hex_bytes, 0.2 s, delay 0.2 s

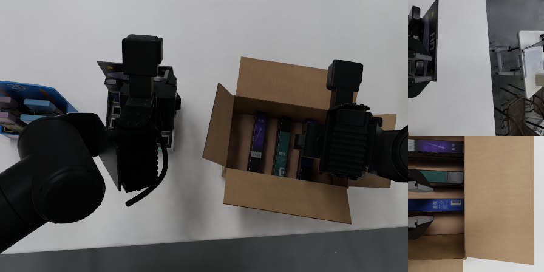R 206 729 160, 3 98 19, 99 0 -16, 35. L -74 636 252, 5 71 71, 100 0 -7, 22. Camera 803, 0 97 24, 100 0 0

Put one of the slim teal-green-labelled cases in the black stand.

7EF801842800800800ADA7D1803837800800800E7C
